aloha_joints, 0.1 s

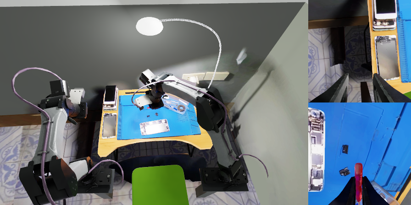R joints 44 129 110 -61 -2 -67, 346 27 80, 11 16 -98, 93 35 16, 7. L joints 14 63 54 -56 8 12, 252 350 177, 45 -3 -89, -1 -100 2, 30. Camera -179 45 891, 56 -3 -83, -2 -100 3
[0.247, 1.096, 0.949, -0.974, 0.134, 0.218, 0.33, 0.760, 2.253, 1.925, -1.056, -0.038, -1.176, 0.08]

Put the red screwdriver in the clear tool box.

[0.247, 1.096, 0.949, -0.974, 0.134, 0.218, 0.34, 0.678, 2.196, 1.905, -1.075, -0.017, -1.014, 0.03]
